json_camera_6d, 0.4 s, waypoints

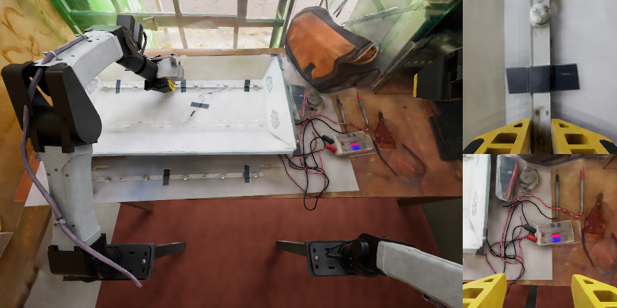R 336 -110 318, -3 -8 100, 100 -3 2, 47. L -208 -244 686, 45 12 89, 1 99 -14, 13. Camera 563, 0 -39 -92
{"right": {"position": [0.336, -0.110, 0.318], "rotation": [-0.024, -0.996, -0.082, 0.999, -0.026, 0.025], "gripper": 0.047}, "left": {"position": [-0.208, -0.244, 0.686], "rotation": [0.895, -0.068, -0.440, 0.006, 0.990, -0.140], "gripper": 0.013}}

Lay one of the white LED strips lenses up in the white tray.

{"right": {"position": [0.335, -0.109, 0.318], "rotation": [-0.024, -0.996, -0.084, 1.000, -0.025, 0.017], "gripper": 0.048}, "left": {"position": [-0.208, -0.243, 0.686], "rotation": [0.893, -0.073, -0.445, 0.010, 0.990, -0.143], "gripper": 0.032}}
